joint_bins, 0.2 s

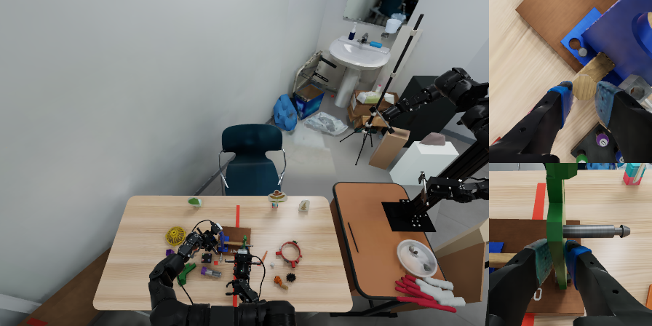R joints 2 1 -39 64 23 -38 20, 343 -59 99, 96 -8 -25, -8 -100 2, 8. L joints -47 -26 68 49 -46 -23 34, 386 90 61, 32 -36 -88, -77 -64 -1, 18. Camera -68 -62 1273, 62 0 -78, -1 -100 -1

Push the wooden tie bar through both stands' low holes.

128 128 128 128 128 128 128 57 128 128 128 128 128 128 128 0
